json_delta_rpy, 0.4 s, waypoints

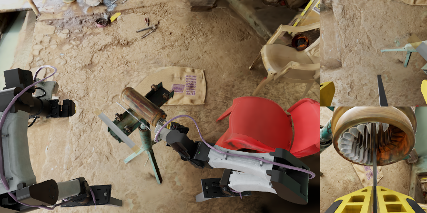R 250 -78 848, 86 25 -45, 51 -43 74, 4. L 272 357 992, 42 0 -91, 1 -100 0, 94. Camera -92 -19 1583, 52 -2 -86, -6 -100 -1

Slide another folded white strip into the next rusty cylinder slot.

{"right": {"position": {"x": 5.8, "y": 4.0, "z": -2.2}, "rotation": {"roll": -0.3, "pitch": -0.2, "yaw": -0.4}, "grip": 0.03}, "left": {"position": {"x": -0.1, "y": -0.1, "z": 0.1}}}
